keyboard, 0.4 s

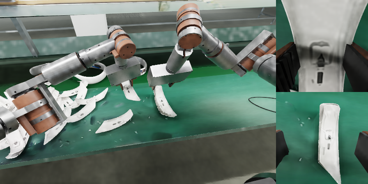R 104 377 447, -8 89 45, 97 -3 22, 72. L -59 428 506, 4 96 27, 91 -15 38, 44. Base. Head -10 43. Camera 532, 0 68 73, 100 0 0

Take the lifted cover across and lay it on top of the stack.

R> a123 f18 s16 i18 q8 l2 L> x2 B 0 0 0.1
